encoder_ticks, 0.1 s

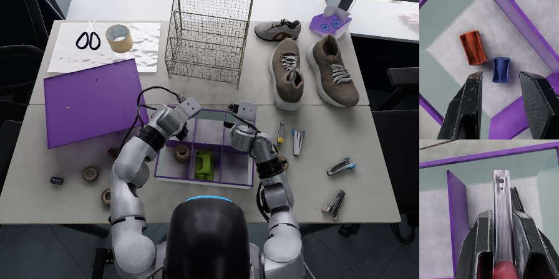R joints -61 -18 13 17 89 53 -74, 399 -89 64, 61 -3 -79, -20 -97 -12, 12. L joints -91 31 -66 43 -44 67 -33, 393 88 55, 28 -17 -94, -72 -68 -9, 26. Camera -2 7 851, 41 -1 -91, 1 -100 1
1358,1848,2192,2237,3063,2654,1205,12,1007,2399,1300,2533,1553,2805,1667,26

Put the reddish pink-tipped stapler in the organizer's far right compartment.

1332,1878,2222,2338,3033,2649,1254,0,1025,2439,1347,2485,1518,2819,1694,25
